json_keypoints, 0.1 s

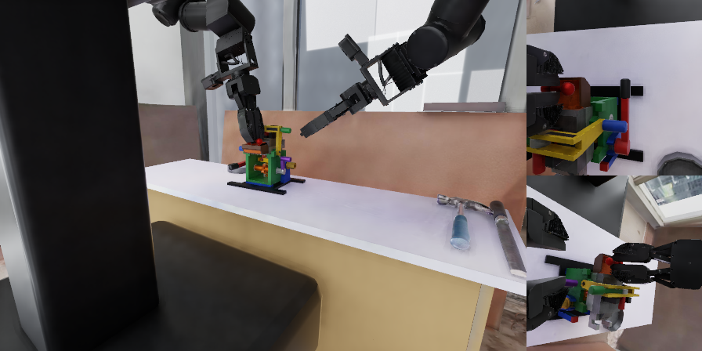R 264 -155 169, -19 80 -57, 97 23 0, 35. L 230 -16 148, 2 -25 -97, 100 5 1, 7. Camera -368 -459 231, 80 55 -25, 57 -82 0
{"right": {"points": [287.2, -251.3, 237.8, 237.5, -161.9, 169.2, 290.8, -149.0, 169.4]}, "left": {"points": [227.7, 13.4, 264.3, 243.7, -15.7, 148.2, 216.2, -17.2, 148.0]}}

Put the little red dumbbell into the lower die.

{"right": {"points": [287.2, -251.0, 237.9, 237.1, -161.8, 169.3, 291.2, -148.7, 169.4]}, "left": {"points": [228.3, 13.1, 264.4, 249.2, -15.8, 148.0, 209.1, -17.7, 148.2]}}
